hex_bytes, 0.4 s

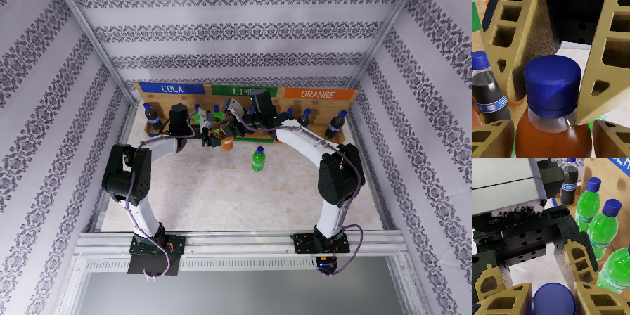R -55 628 499, -87 44 22, 25 1 97, 28. L -56 668 496, 98 16 10, 11 -3 -99, 55. Camera 848, -1 87 49, 100 1 0

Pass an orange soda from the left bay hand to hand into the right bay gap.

8238517837FF8317D0FFF7BE7FF7527FC7E97D72AF
